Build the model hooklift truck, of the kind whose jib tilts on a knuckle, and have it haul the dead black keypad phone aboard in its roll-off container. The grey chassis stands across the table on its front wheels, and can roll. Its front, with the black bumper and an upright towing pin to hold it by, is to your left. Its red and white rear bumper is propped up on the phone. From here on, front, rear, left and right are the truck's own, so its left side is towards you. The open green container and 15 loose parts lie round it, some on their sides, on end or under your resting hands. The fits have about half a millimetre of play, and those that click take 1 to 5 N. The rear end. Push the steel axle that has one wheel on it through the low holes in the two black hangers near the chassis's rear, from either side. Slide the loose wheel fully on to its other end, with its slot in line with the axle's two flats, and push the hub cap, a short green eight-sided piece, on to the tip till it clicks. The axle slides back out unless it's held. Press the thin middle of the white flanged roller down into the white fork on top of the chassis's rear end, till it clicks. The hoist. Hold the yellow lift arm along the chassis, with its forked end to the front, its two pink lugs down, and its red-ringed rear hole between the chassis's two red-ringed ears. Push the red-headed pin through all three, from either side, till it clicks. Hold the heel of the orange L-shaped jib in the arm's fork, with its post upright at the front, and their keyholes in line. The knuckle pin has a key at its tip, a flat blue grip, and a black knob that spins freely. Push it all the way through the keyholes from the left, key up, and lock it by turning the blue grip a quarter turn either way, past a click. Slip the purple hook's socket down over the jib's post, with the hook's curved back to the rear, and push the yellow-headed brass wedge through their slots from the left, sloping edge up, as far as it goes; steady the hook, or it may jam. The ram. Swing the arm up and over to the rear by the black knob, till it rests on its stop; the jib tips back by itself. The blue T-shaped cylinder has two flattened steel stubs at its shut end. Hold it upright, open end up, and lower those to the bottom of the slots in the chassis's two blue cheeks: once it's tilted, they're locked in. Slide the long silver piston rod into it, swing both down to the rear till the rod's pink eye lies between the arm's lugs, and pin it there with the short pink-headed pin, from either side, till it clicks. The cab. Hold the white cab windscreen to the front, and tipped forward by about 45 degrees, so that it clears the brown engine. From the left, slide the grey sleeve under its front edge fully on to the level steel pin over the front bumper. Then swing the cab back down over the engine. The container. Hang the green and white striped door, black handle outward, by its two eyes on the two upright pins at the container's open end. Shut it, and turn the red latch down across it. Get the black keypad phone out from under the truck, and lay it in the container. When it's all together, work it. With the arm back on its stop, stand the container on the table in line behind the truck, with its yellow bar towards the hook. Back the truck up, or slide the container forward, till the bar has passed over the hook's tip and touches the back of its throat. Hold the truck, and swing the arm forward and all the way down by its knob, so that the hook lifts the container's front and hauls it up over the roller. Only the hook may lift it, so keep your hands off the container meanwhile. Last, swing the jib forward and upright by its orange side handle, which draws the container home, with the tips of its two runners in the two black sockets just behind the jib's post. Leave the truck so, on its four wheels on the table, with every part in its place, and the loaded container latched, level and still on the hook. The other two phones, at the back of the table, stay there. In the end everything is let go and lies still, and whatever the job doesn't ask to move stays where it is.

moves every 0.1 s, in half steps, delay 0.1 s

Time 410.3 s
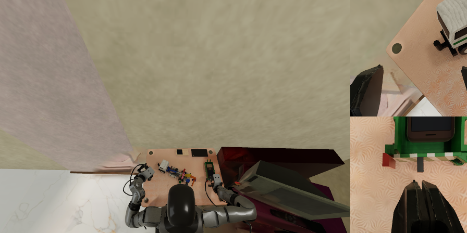C550 R575778318489585552599507508003e594701270 L461744334529556577564548440071e444742263

R501502513
R502500509
R503486495
R502472486
R484452490502498494500
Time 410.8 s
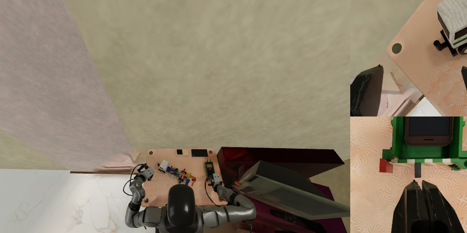C550 R576775318491585552599505509003e594701271 L461744334529556577564548440071e444742263

R465444501502494486500
R451460512499490479500
R449480513499490475500
R467496508498494483500
R476508506498496485500
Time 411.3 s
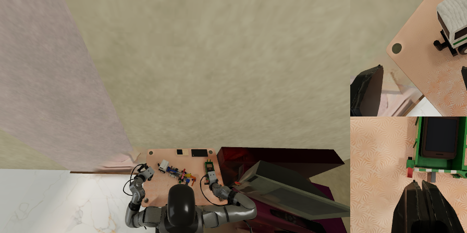C550 R568769320499585553598491516003e593700272 L461744334529556577564548440071e444742263

R481516509498496485500
R474518512499494487500
R487514509499498487500
R497516505500500492500
R500514506
